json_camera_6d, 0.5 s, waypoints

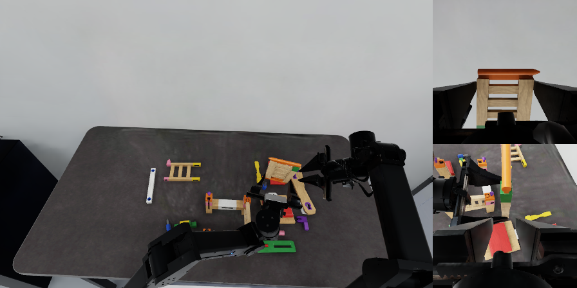R 266 96 707, -68 24 70, 28 -79 54, 29. L 202 118 760, 29 -79 54, -96 -23 17, 78. Camera 886, 2 -66 -75
{"right": {"position": [0.266, 0.096, 0.707], "rotation": [-0.683, -0.560, -0.469, 0.277, -0.793, 0.542], "gripper": 0.029}, "left": {"position": [0.202, 0.118, 0.760], "rotation": [0.015, 0.563, 0.826, -0.958, -0.228, 0.172], "gripper": 0.078}}

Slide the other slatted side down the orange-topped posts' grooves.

{"right": {"position": [0.235, 0.108, 0.740], "rotation": [-0.690, -0.567, -0.449, 0.278, -0.781, 0.559], "gripper": 0.029}, "left": {"position": [0.202, 0.118, 0.760], "rotation": [0.015, 0.563, 0.826, -0.958, -0.228, 0.172], "gripper": 0.037}}
